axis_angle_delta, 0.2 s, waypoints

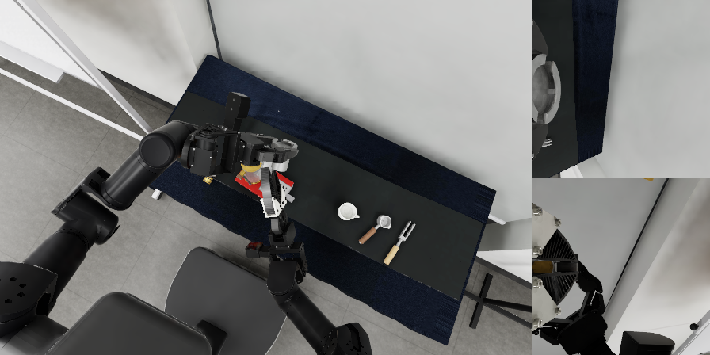R 480 24 340, 65 58 49, -63 4 78, 12. L 551 2 390, 59 -53 -61, -23 -83 51, 68. Camera 273 -83 1174, 22 12 -97, 45 -89 -1

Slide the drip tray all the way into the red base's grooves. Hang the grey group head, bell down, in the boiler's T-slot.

right position: 0.0 0.0 0.0; rotation: -0.25 0.69 -0.68 0.1; gripper: 0.0
left position: 0.0 0.0 0.0; rotation: 0.24 0.94 0.25 0.1; gripper: 3.3
